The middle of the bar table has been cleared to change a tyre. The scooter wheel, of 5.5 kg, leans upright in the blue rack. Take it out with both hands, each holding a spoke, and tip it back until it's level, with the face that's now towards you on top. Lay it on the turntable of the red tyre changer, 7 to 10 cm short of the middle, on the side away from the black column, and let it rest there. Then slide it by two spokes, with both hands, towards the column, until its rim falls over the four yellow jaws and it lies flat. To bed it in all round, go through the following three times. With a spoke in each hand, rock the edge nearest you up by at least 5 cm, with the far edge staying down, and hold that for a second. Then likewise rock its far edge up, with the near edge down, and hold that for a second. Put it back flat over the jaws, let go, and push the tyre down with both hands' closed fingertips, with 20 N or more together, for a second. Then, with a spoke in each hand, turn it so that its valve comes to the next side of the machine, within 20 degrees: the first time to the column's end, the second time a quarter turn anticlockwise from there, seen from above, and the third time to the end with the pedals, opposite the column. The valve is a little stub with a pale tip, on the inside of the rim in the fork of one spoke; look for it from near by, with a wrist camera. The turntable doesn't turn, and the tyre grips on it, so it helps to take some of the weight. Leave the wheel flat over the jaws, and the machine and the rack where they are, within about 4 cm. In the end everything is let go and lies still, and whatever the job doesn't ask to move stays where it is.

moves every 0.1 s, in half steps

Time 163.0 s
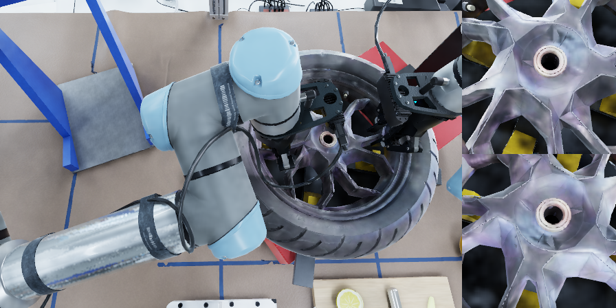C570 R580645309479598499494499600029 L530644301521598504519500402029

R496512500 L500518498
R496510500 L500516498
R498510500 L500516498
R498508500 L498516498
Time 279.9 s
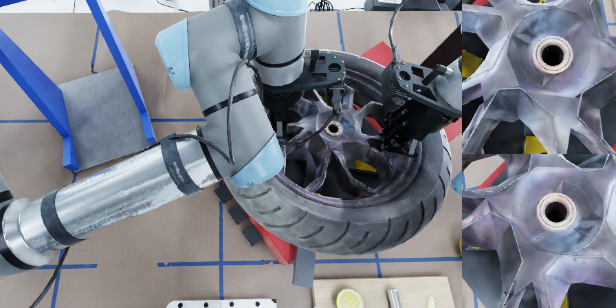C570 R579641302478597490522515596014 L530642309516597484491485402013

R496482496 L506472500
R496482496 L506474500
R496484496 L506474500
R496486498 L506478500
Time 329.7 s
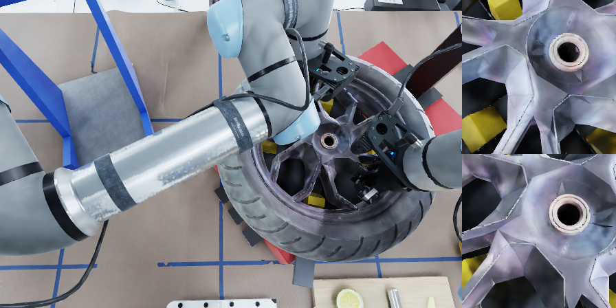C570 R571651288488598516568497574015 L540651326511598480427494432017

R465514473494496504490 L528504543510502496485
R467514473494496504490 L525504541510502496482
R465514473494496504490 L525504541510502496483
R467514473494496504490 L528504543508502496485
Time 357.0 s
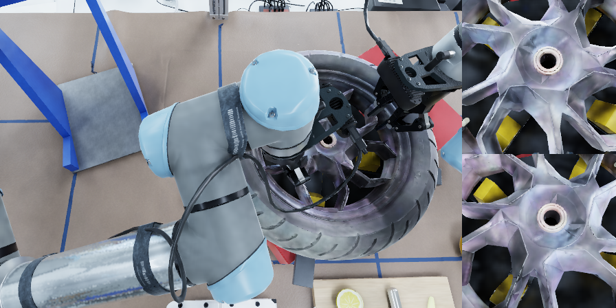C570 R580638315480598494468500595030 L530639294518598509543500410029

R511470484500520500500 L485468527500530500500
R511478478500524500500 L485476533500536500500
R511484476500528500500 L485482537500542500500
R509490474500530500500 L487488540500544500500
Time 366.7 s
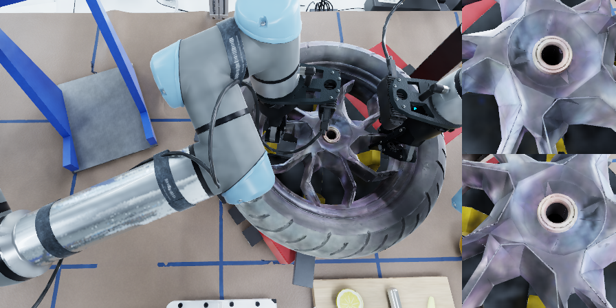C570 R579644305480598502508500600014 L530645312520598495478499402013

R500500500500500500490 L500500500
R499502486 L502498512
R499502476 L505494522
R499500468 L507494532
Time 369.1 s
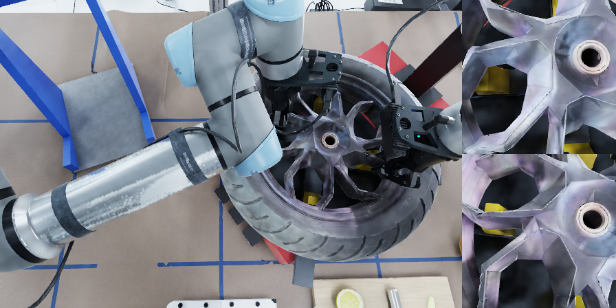C570 R579645294481598504510498599022 L534648320520598492477497403022

R493498466496496502479 L493482536506498500479
R495498472496498502478 L493482538506498500478
R495498472496496502478 L493482536506498500478
R495498472 L493482534
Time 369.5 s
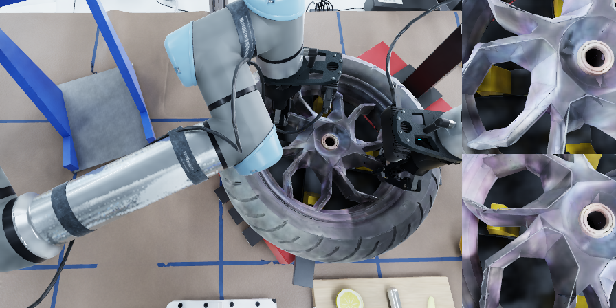C570 R579645292480598503510499599023 L534648321520598493477498403023

R495498480 L493484530
R497500482 L493484530
R497500480 L493484530
R497500482 L493484530
R497500484 L491486530
R497500486 L491486528
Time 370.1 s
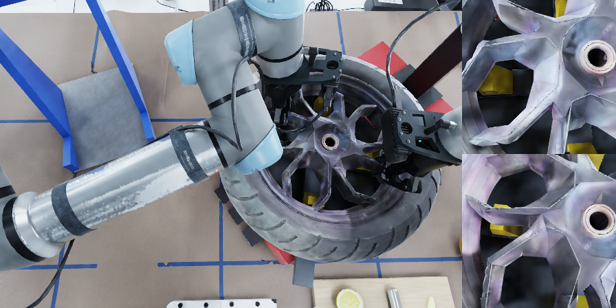C570 R578645291480598503510499599024 L534647321520598493477498403024

R497500486 L491486528
R497500486 L491486528
R497500486498498500514 L491486528504498502514
R498500488498498500505 L491486528504498502505
R498500488498498500505 L491486528504498502505
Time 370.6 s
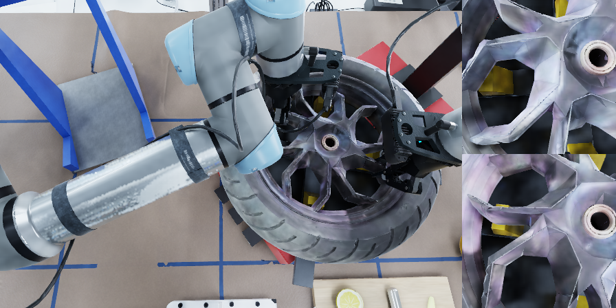C570 R578645291480598503510499600025 L534647322520598493477498403024

R498500490498498500505 L491486526504498502505
R498500490 L491486526504498502505
R500502494 L496492512
R500502492 L490488510
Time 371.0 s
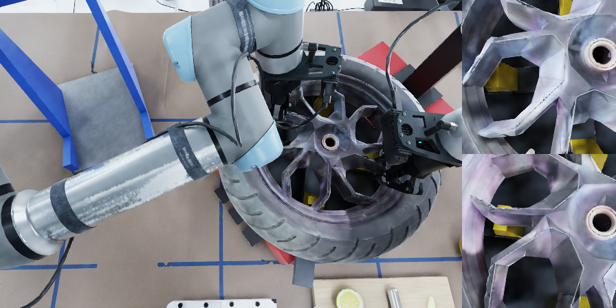C570 R578644291480598502510499600029 L533646323520598494477499403029

R500502492 L492490510
R500502492 L492490510
R500504494 L492492508
R498504494 L494496508
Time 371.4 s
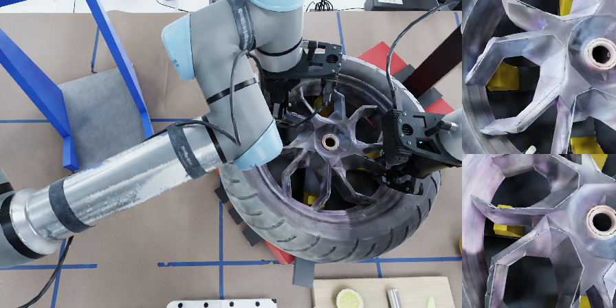C570 R578644291480598503510499600029 L533645323520598494477499403030

R498504494 L494498506
R498504494 L496498506
R498504494 L496498506
R498504494 L496500506
R498504494 L496500506
R498504494 L496500506
R498504494 L496500506
R498504494 L496500506
R498504494 L496500506
R498504494 L496500506
R498504494 L496500506
R498504494 L496500506
R498504494 L496500506
R498504494 L496500506
R498504494 L496500506
R498504494500510502500 L496498504500510500500
R498504496498520502500 L496498502500520500500
R498502496500530502500 L498498502500530500500
R498502498498536502500 L498500498500536502500
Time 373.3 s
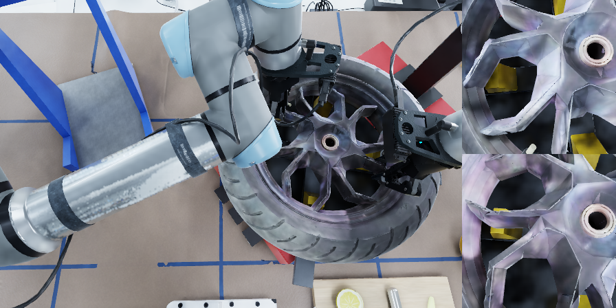C570 R578644290480598504517500599029 L532645324519598494471499404030

R498502498500538502500 L502500496500538502500
R500502500500540502500 L502500496500540502500
R500504500500542502500 L502498496500540502500
R500504500500542502500 L502498496500540502500
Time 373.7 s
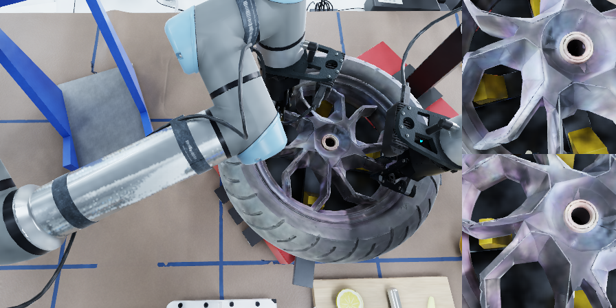C570 R578644291480598507533500594029 L533645323518598491455499411030

R500504500500542502500 L500498496500540502500
R500502500498542502500 L500498496500542502500
R498506500498532502500 L502504496500532500500
R498512500498522502500 L502508496500522500500
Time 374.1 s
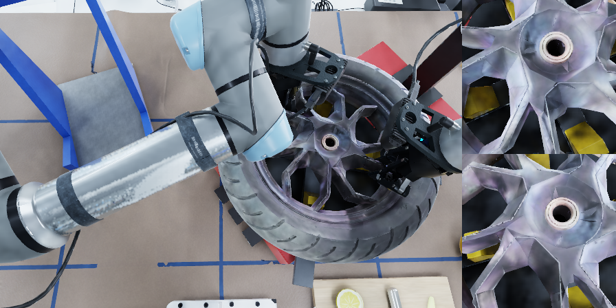C570 R578644291480597510548501588029 L533645322516598488441500419030

R496514500500512500500 L504510496500512500500
R496518500 L504512496
R498518500 L506512494
R498518500 L506512494
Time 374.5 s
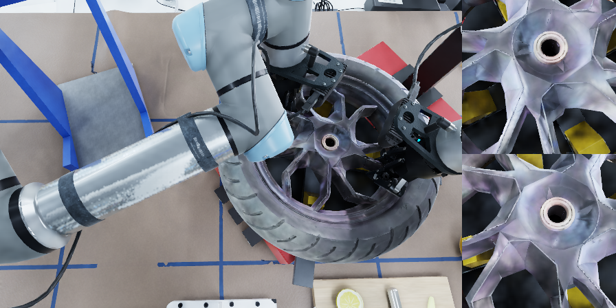C570 R577646291480597511552501585029 L533646322515598488438500421030

R498516500 L506512496
R496516500 L506512496
R496514500 L506510496
R496514500 L506510496
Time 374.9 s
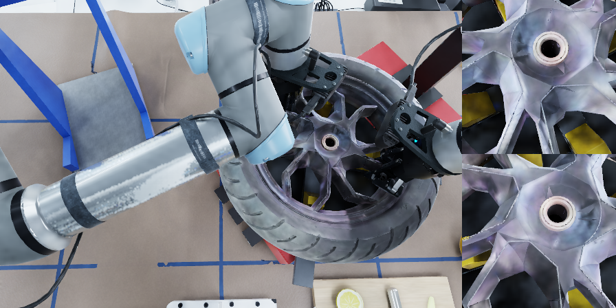C570 R577647291480597511552500585029 L534647321515598488438500421030

R498512500 L504508498
R498512500 L504508498
R498512500 L504508498
R498512500 L504508498
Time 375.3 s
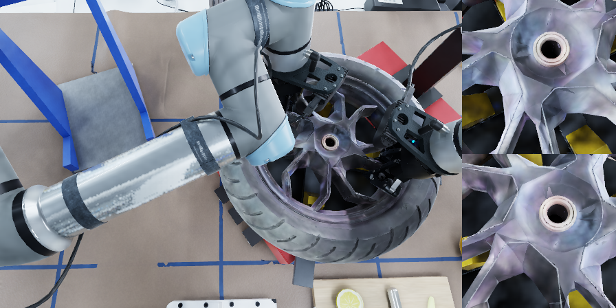C570 R577648292480597511552500585029 L534648321515598488438500421030

R498512500 L504508496
R498512498 L504508496
R498512498 L504508496
R498512498 L504510496
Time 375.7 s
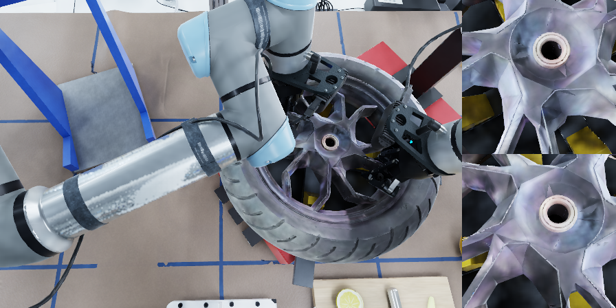C570 R576649292480597511552500585029 L535648321515598488438500421030

R498512500 L504510498
R498512500 L504508498
R500510498 L502506498
R500508498
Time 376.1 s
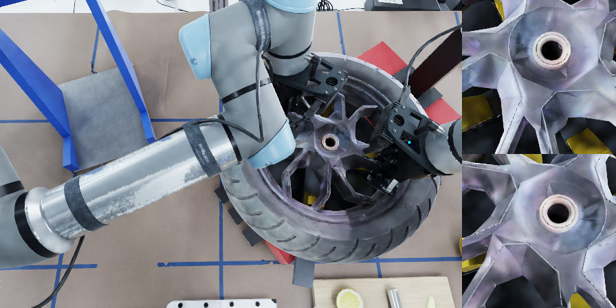C570 R576650292480597511552500585029 L535649321515598488438500421030

R500506498
R500506498
R500504498
R500504498
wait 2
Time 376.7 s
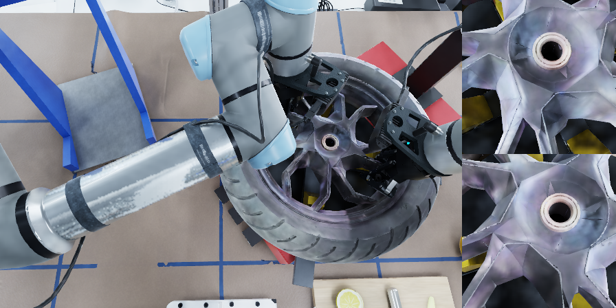C570 R576650292481597511552500586029 L535650320515598488438499421030

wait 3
R502500502500500500495 L502500500500500500495
R502500502500500500495 L502502500500500500495
R502500502500500498495 L504502498500500498495
R502500504 L506504498
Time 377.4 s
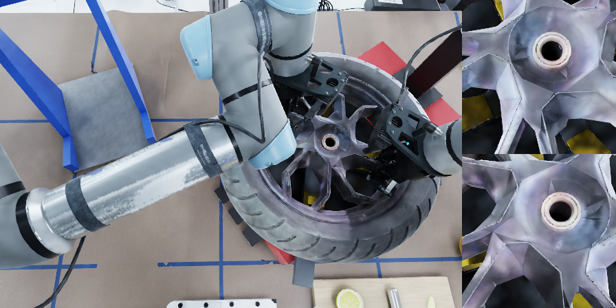C570 R576650292481598511552500586025 L535650320515598487438499421025

R502500504 L506504496
R502500504 L506506496
R502500504 L504506496
L502508498
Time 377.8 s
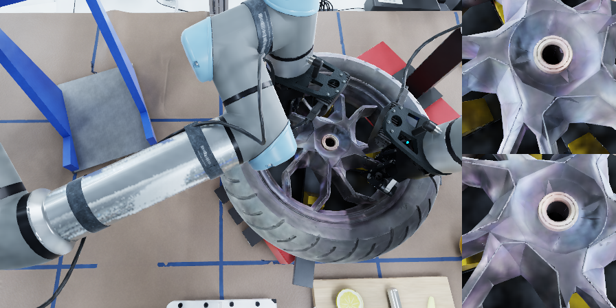C570 R577650292482598511552500586024 L536650320516598488438500421024

R500502502 L502508498
R500502500498500498493 L500504500500500500493
R500500500498500498493 L500502500500500500493
R500498498498500500490 L500500500500500500490
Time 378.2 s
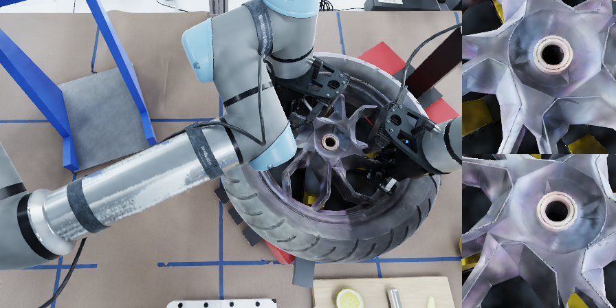C570 R577651293482598511552500586022 L536650320516598487438500421022

R500498498500500500490 L500500500500500500490
R500498500500500500495 L500500500500500500494
hold
hold
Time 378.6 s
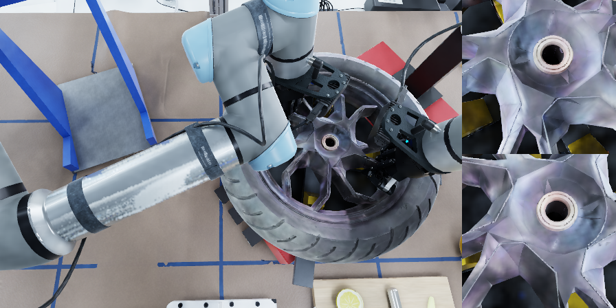C570 R577651292482598510552500586014 L536650320516598487438500421014

hold
R500498500500500500486 L500500500500500500486
R500500500500500500486 L500500500500500500486
R500500500500500500486 L500500500500500500486
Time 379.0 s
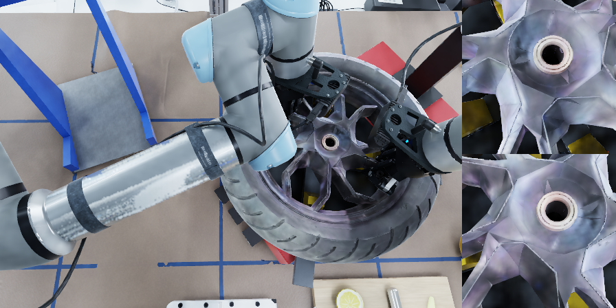C570 R577650292482598510552500586014 L536650320516598487438500421014

hold
L500500500500500500487
L500500500500500500487
R500498500 L502496502500500500487
R498496500 L502494502
R498496500 L504492502
R498494500 L506488502
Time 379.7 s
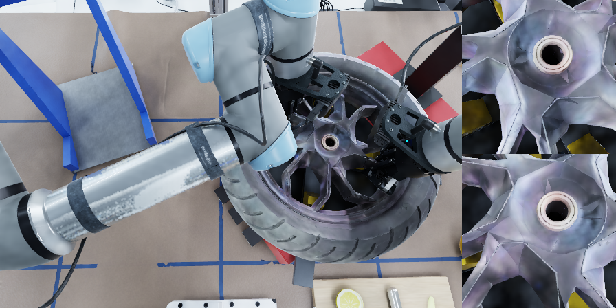C570 R577650292482598510552500586014 L536650320516598487438499421013

R496492500 L506486504
R496492500 L508484504
R496490500 L506482504
R494488500 L506480504
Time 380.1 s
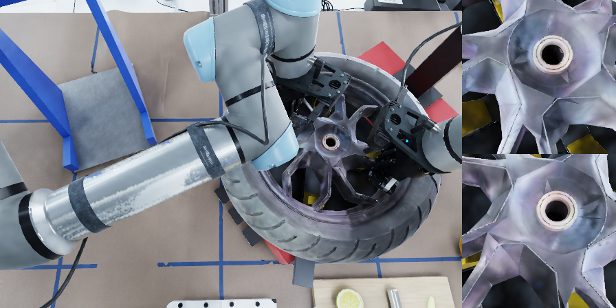C570 R577650292483598510552500585014 L536650320515598487439499421013

R494484500 L506478504
R494482502 L506476504
R494480502 L506472506
R494480502 L504470506
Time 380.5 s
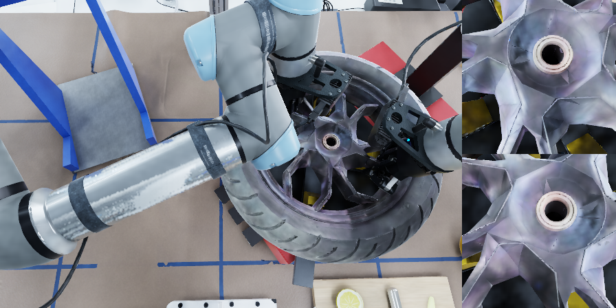C570 R577649292483598510552500585014 L536649320515598487439499421013

R492478502 L504468506
R490476504 L502468508
R490476504 L502468510
R488476506 L500468510
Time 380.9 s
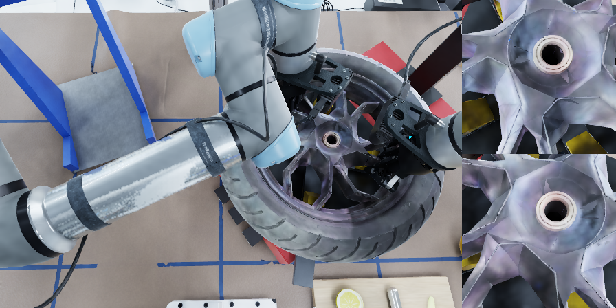C570 R577647293483598510552500585014 L536647320515598487439499421013

R488478506 L500468510
R488480506 L500470510
R490484504 L502474508
R492486502 L504478506
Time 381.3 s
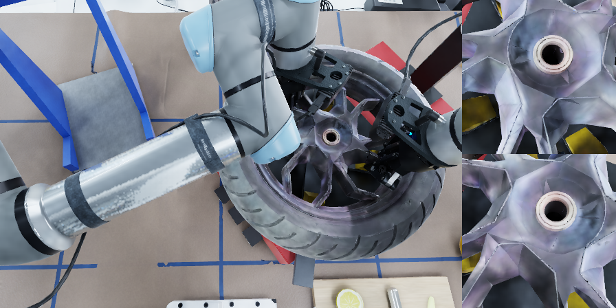C570 R576646294483598510552500585014 L535646321515598487439499421013

R494490500 L504480506
R494490500 L506482504
R494492500 L506482504
R494492500 L506484504
R494492500 L506484504
R494494500 L506484504
R494494500 L506484504
R494494500 L506484504
R494494500 L506484504
R494494500 L506484504
R494494500 L506484504
R494494500 L506484504
R494494500 L506484504
R494494500 L504484504
R494494502500496502490 L504484502502498496490
R496494502 L504484502
R496494504500494502490 L504486500502496496490
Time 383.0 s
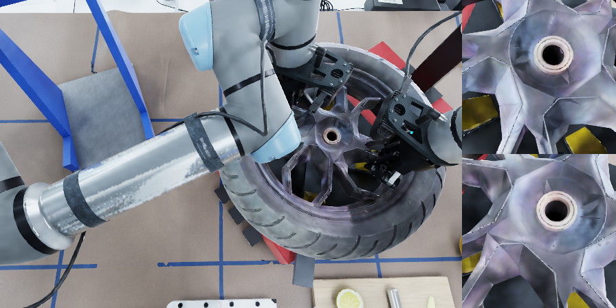C570 R576645294483598510551500586014 L535645321515598487439499421013

R496494504500494502490 L502490500500496498490
R496494506502492502490 L502490498500494498490
R496494506502492502490 L500490498500492498490
R498494506502490502490 L500490496500492498490
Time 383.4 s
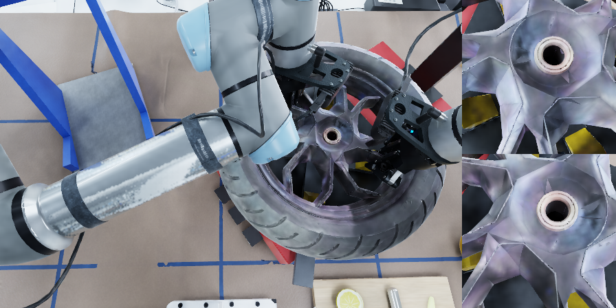C570 R576645294483598510549500587014 L535644321516598488441499419013

R498494508500490502490 L498492494500490498490
R498494508500488502490 L498492492500490498490
R498496510500488502490 L498492492500488498490
R498496510500486502490 L498492492502488498490
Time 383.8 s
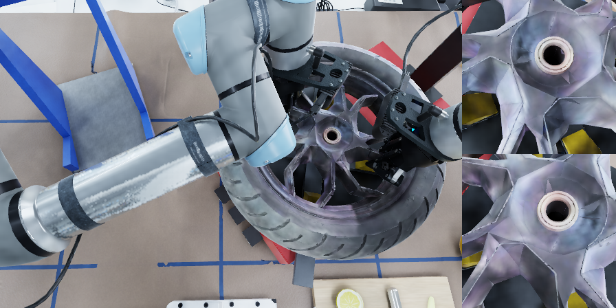C570 R577645295482598509545500589014 L534644320516598488445499417013

R498496512500486502490 L498492490502488498490
R500496512500484502490 L498492490502486498490
R501494514500484502490 L496492488500484498490
R501494514500482502490 L496492488500484498490
